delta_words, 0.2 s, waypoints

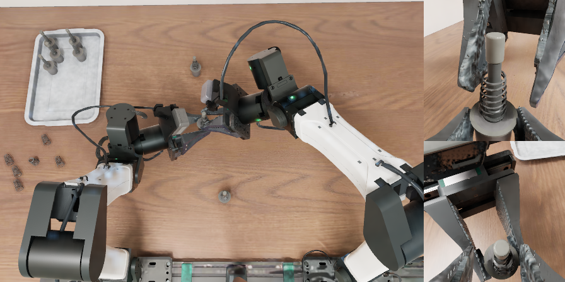R -26 713 290, -83 55 0, 5 7 100, 36. L -40 747 290, 92 19 34, 35 -3 -94, 26. Camera 888, -2 95 32, 100 2 0

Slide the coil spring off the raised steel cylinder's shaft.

R left 1 up 2 away 2 tipaway 0 close 1 L near 3 cw 1 close 26
